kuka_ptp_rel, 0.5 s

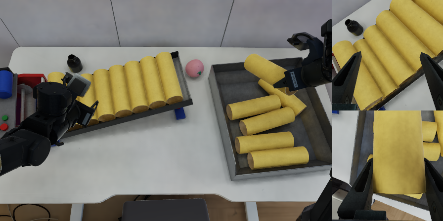R joints -7 118 -115 69 18 -21, 393 -331 250, 35 26 -90, 33 -93 -14, 54. L joints -20 97 -44 -18 6 18, 385 213 208, 81 -16 -56, -40 -85 -33, 77. Camera -7 3 863, 47 -2 -88, -2 -100 1

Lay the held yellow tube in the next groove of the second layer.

R: PTP_REL {A1 6.41, A2 3.22, A3 -9.66, A4 9.94, A5 9.33, A6 8.86}
R: GRIP(41.4)
L: PTP_REL {A1 -1.17, A2 0.47, A3 3.77, A4 -11.50, A5 -9.70, A6 11.47}
L: GRIP(78.1)
